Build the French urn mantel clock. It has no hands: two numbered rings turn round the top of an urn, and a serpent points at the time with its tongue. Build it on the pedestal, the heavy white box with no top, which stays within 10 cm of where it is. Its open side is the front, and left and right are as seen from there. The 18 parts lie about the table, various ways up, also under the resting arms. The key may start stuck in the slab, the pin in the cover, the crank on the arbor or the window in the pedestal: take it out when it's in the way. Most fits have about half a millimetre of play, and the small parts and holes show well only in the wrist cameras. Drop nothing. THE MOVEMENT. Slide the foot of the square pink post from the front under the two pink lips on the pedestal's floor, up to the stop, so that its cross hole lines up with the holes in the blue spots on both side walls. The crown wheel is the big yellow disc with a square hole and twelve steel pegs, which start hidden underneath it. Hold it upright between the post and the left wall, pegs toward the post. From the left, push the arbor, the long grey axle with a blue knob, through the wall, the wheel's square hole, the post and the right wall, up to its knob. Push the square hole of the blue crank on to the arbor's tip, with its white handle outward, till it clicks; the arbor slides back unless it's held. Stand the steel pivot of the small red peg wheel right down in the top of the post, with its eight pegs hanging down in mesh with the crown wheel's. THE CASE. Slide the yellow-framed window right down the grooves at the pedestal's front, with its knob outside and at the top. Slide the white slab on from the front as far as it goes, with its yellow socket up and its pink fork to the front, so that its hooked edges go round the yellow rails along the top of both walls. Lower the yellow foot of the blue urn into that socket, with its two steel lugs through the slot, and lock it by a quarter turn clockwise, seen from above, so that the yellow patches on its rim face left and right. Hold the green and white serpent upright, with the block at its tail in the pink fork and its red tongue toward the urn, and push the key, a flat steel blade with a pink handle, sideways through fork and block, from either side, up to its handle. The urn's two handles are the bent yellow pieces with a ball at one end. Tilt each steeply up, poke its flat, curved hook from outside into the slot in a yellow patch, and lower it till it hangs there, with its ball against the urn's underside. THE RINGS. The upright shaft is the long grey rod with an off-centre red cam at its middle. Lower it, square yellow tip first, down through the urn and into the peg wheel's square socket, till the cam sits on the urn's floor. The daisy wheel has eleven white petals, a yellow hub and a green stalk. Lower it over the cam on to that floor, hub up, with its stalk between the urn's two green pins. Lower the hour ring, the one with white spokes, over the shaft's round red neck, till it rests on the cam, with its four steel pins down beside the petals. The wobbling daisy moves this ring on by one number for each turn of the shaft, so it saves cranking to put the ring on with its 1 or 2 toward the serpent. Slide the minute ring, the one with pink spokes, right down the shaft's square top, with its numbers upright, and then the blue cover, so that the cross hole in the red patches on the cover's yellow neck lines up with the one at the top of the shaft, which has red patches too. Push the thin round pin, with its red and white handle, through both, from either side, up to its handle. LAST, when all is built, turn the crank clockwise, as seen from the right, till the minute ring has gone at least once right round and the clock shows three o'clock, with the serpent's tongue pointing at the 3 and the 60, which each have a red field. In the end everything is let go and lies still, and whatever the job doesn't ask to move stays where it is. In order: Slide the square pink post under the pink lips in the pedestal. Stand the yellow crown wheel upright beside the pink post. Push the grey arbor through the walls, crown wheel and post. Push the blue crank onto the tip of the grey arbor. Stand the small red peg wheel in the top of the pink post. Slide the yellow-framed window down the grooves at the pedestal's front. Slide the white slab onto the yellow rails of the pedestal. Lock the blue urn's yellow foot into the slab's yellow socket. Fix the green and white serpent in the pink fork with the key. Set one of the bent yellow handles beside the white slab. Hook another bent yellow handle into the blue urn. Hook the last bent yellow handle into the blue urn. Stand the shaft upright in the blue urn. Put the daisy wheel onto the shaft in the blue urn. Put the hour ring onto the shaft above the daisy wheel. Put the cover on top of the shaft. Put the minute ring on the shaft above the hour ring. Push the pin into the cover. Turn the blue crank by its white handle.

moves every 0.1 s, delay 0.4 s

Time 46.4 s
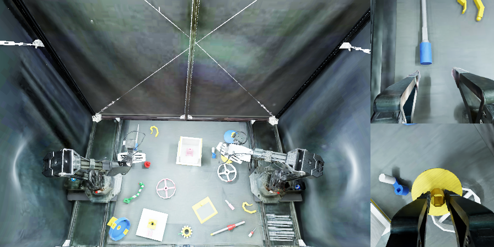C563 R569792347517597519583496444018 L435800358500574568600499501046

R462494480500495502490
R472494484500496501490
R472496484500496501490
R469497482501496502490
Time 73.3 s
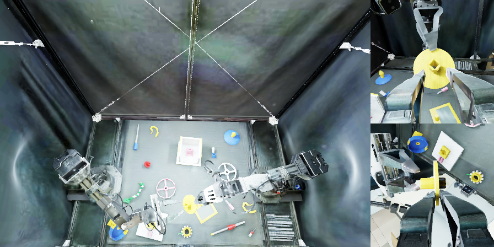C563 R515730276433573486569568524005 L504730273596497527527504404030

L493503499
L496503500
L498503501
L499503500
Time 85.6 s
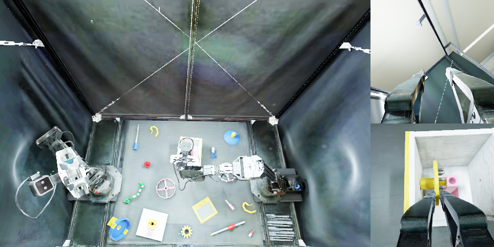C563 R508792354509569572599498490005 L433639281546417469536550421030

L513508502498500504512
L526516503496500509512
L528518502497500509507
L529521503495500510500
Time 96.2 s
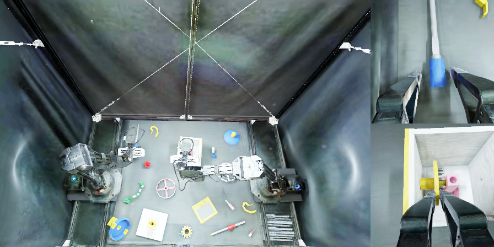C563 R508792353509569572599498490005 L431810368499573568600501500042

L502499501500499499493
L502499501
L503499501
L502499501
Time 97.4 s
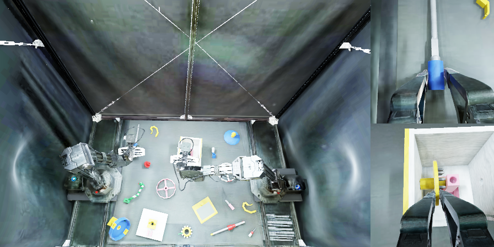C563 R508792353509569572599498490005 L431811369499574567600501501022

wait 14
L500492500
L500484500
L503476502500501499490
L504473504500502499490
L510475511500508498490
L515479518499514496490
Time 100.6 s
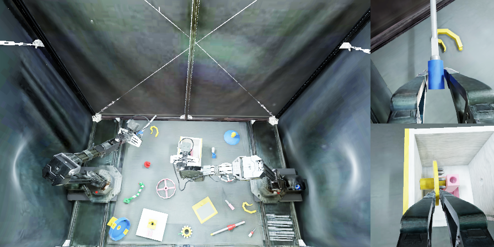C563 R508792353509569572599498490005 L441793383539571559582501443021

L513499493502522501490
L514500491501522500490
L517503487499522500490
L519504485499522500490
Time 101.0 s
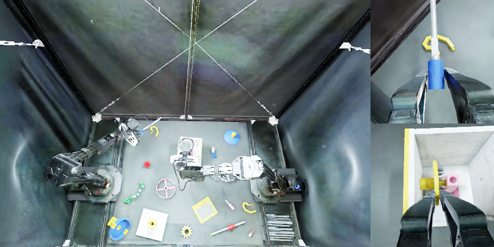C563 R508792353509569572599498490005 L443791383553569550564506424021

L521506481498522500490
L523507479497522499490
L524506478497521499490
L521505479497518499490
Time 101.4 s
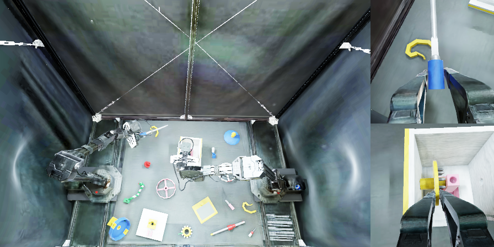C563 R508792353509569572599498490005 L447791379563569536544508410021

L517503483498515499490
L512501489499510498490
L510500492499508498490
L508501491498507499490
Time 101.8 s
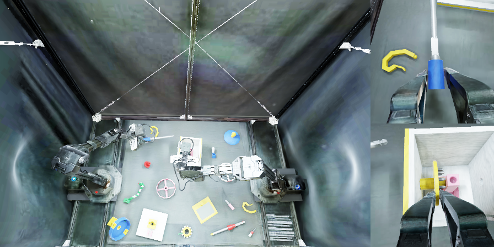C563 R508792353509569572599498490005 L455795371569571516517505402021

L509500492499507499490
L509500492499507498490
L508501492499507498490
L508500492499507498490
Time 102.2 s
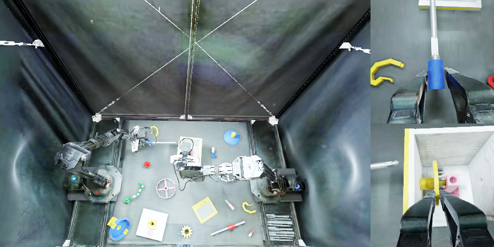C563 R508792353509569572599498490005 L458796367570571506505503400021

L508499492499507499490
L507499494499505499490
L506498497
L504497499
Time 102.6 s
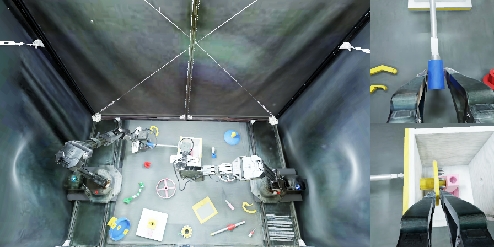C563 R508792353509569572599498490005 L459797364571571500497502400021

L504497500
L503498499
L503497500
L503498500
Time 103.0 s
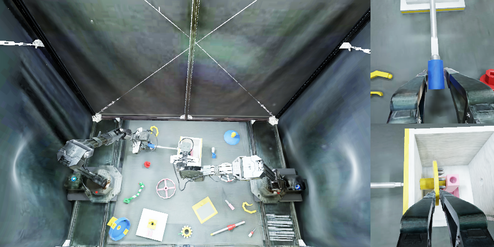C563 R508792353509569572599498490005 L460798362570571496493501400021

L503498500
hold
hold
hold
hold
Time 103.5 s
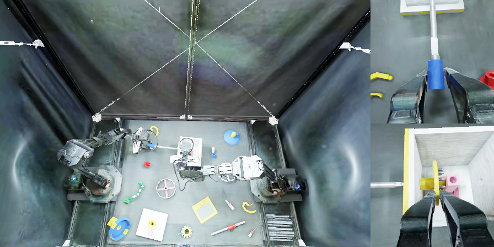C563 R508792353509569572599498490005 L461797362571570495492501400021

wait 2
L500500499
L499500499500498500490
L499501497
L499502495499497500490
L500502495
L502501496
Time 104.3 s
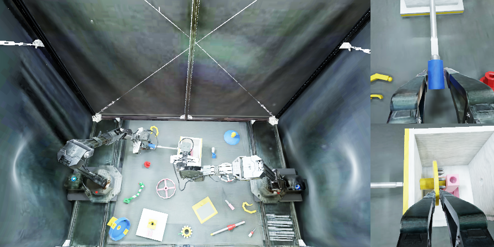C563 R508792353509569572599498490005 L461797362571570495492501400021

L503501496
L503500496
L502500498
L500500498
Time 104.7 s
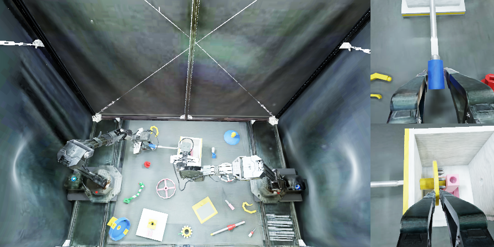C563 R508792353509569572599498490005 L462798362572570497495501400021

hold
hold
hold
hold
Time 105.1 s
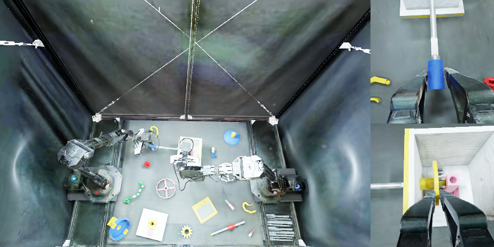C563 R508792353509569572599498490005 L463798361572570496494501400021

hold
hold
hold
hold
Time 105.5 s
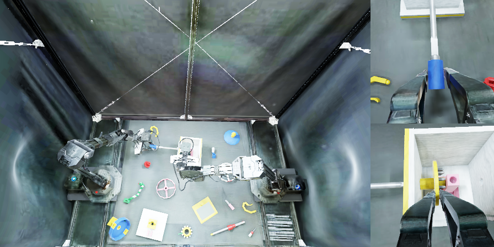C563 R508792353509569572599498490005 L463798361572570497495501400021

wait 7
L501501500
L502501500
L503501500
L505500499
L505501499
L505501499
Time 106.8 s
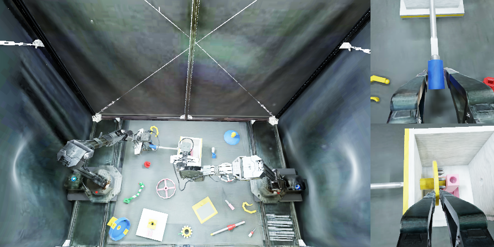C563 R508792353509569572599498490005 L463798361572570497495500400021

L505501500
L506501500
L506501501
L506501502
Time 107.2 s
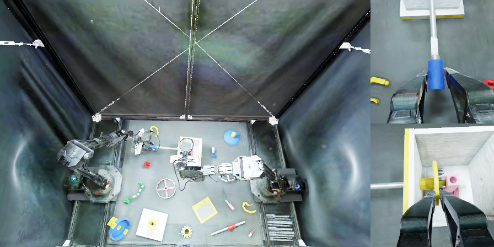C563 R508792353509569572599498490005 L464798361572570497495501400021

L506500502
L506500502
L507500502
L507499502
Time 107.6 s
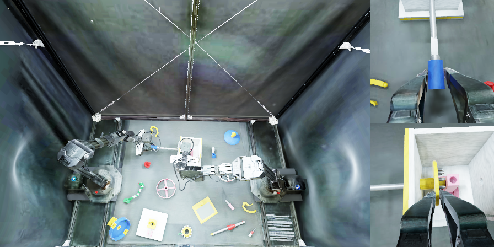C563 R508792353509569572599498490005 L465798360572570497495500400021

L506499502
L504500502
L504500502
L504499503
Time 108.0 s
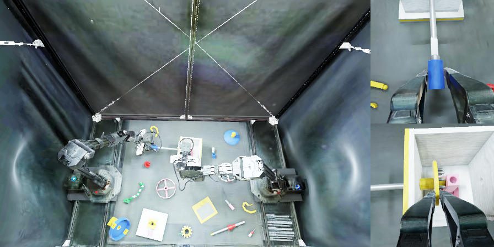C563 R508792353509569572599498490005 L466798360571570497495500400021

L503499502
L502500501
L500500500
hold
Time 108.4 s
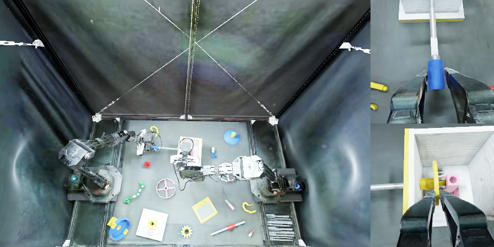C563 R508792353509569572599498490005 L467798360571570497495500400021

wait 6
L503500500
L507500500
L509501499
L510501499
L510500499
L510501499500500499490
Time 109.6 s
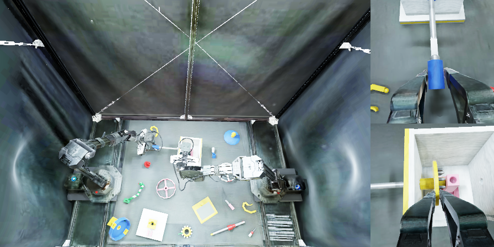C563 R508792353509569572599498490005 L468798361572570497495501400021

L510501499
L510501499
L510499500
L509500500
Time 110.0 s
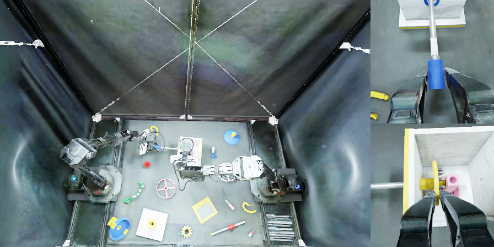C563 R508792353509569572599498490005 L471798360572570496495501400021

L507500500
L506500500
L506500500
L505500500
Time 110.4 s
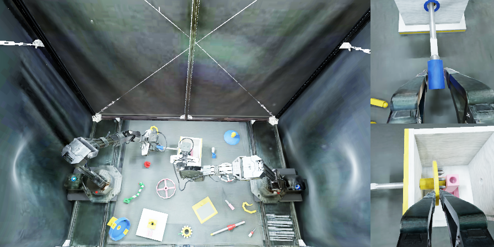C563 R508792353509569572599498490005 L474798360572569496494501400021

L505500499
L505501499
L506500499
L505500500
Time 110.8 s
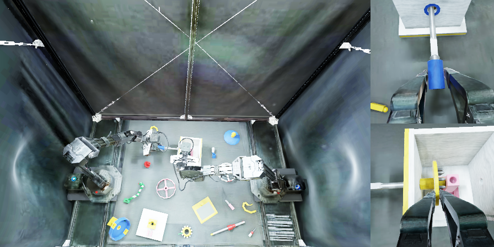C563 R508792353509569572599498490005 L476798360572569496494501400021

L504500500
L504499499
L504499500
L504499499
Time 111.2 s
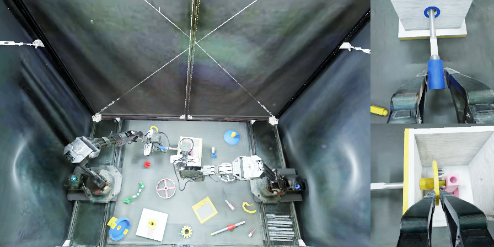C563 R508792353509569572599498490005 L477798360572569496494501400021

L503499500
L503499500
L503499500
L503499500
L503499499
L502499500
L502499499
L502499500
L503499499
L501499500
L498499501
L497499500
L495499501
L495499500
L495499501
L496499500
L495499500
L495499501
L495499501
L496499500
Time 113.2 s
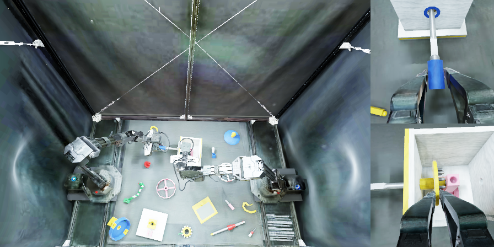C563 R508792353509569572599498490005 L477798360572569496494500400021

L497499500
L498500501
hold
hold
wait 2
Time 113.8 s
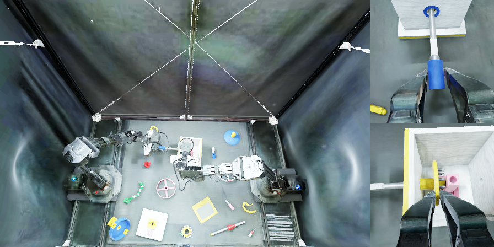C563 R508792353509569572599498490005 L476798360572569496494500400021

hold
L499500501500501501490
L499500501
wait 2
L502500501
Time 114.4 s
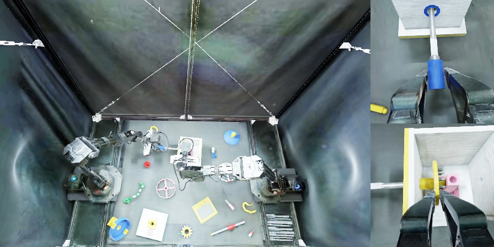C563 R508792353509569572599498490005 L476798360572569496494501400021

L503500500
L504500500
L504501499
L504501500
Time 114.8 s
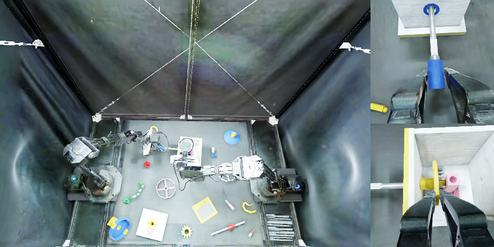C563 R508792353509569571599498490005 L476798360572570496493501400021

L504500500
L504500499
L504501499
L503502498
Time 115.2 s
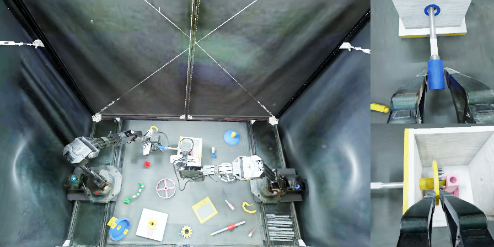C563 R508792354509569572599498490005 L476797360572570496493501400021

L504502498
L504502499
L504502499
L503502500
